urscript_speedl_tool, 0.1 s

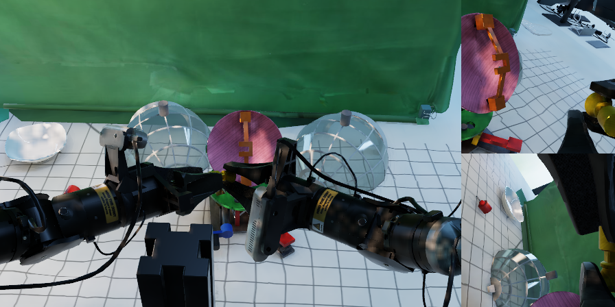R 4 469 508, -81 11 58, 14 -92 37, 21. L -36 458 496, 80 18 57, 58 -44 -68, 34. Camera 718, 0 64 77, 100 0 0

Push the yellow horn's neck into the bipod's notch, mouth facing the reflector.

speedl(in_tool([0.000, 0.000, 0.000, 0.00, 0.00, 0.00]), a=5) # right
rq_move(219) # right
speedl(in_tool([0.000, 0.000, 0.000, 0.00, 0.00, 0.00]), a=5) # left
rq_move(166) # left
